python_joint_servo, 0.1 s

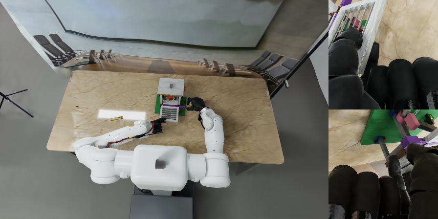R joints -89 -75 90 -94 -53 -19 25, 497 -149 123, 9 86 -50, -99 12 2, 20, tips 10 -130 186, 12 -160 187, -3 -130 114, 11 -124 105, 25 -126 96. L joints 61 -48 -21 -112 -105 10 57, 397 0 106, 67 -74 0, -2 -1 -100, 18, tips -11 142 199, -12 159 186, -25 138 99, -4 131 97, 12 130 94. Camera -166 -34 1308, 47 3 -88, 5 -100 -1
right.servo_j([-1.553, -1.317, 1.568, -1.634, -0.920, -0.323, 0.436])
right.gripper.move(0.020)
right.move_thumb(0.010, -0.130, 0.186)
right.move_index(0.012, -0.160, 0.187)
right.move_middle(-0.003, -0.130, 0.114)
right.move_ring(0.011, -0.124, 0.105)
right.move_little(0.025, -0.126, 0.096)
left.servo_j([1.059, -0.832, -0.360, -1.954, -1.837, 0.174, 1.001])
left.gripper.move(0.018)
left.move_thumb(-0.011, 0.142, 0.199)
left.move_index(-0.012, 0.159, 0.186)
left.move_middle(-0.025, 0.138, 0.099)
left.move_ring(-0.004, 0.131, 0.097)
left.move_little(0.012, 0.130, 0.094)

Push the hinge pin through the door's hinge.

right.gripper.move(0.023)
right.move_thumb(0.010, -0.131, 0.186)
right.move_index(0.012, -0.160, 0.186)
right.move_little(0.025, -0.127, 0.096)
left.servo_j([1.062, -0.835, -0.358, -1.955, -1.836, 0.171, 1.003])
left.gripper.move(0.021)
